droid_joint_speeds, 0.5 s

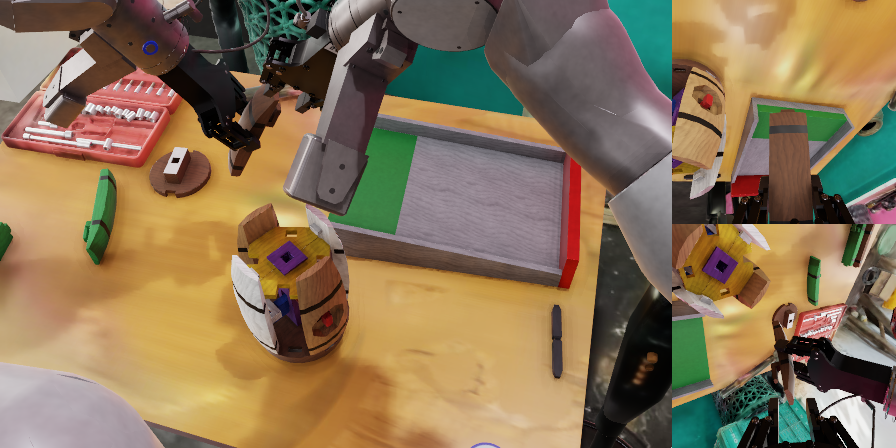R joints 60 41 -52 -100 -31 -40 63, 482 -35 306, 34 58 -74, -11 81 58, 26. L joints -97 27 108 -79 118 -44 29, 526 35 216, 26 -34 -90, 94 29 17, 37. Camera 12 -202 725, 60 17 -78, 19 -98 -8

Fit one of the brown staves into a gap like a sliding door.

[0.08, 0.05, -0.11, 0.00, 0.02, 0.04, -0.08, 0.62, -0.24, -0.14, 0.31, -0.08, 0.48, 0.38, 0.26, 1.00]
